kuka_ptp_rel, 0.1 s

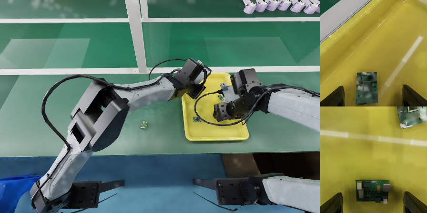R joints 7 87 46 -36 0 0, 281 -276 23, 22 2 -98, 12 -99 1, 62. L joints -49 145 113 -11 1 0, 426 -184 25, 47 -56 -68, -76 -65 1, 61. Camera 57 -5 552, 45 -1 -89, -2 -100 1

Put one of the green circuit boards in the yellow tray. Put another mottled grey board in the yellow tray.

R: PTP_REL {A1 0.01, A2 -1.07, A3 1.64, A4 -2.85, A5 0.01, A6 0.01}
R: GRIP(62.3)
L: PTP_REL {A1 0.04, A2 -1.11, A3 2.10, A4 -3.81, A5 0.21, A6 0.29}
L: GRIP(61.8)
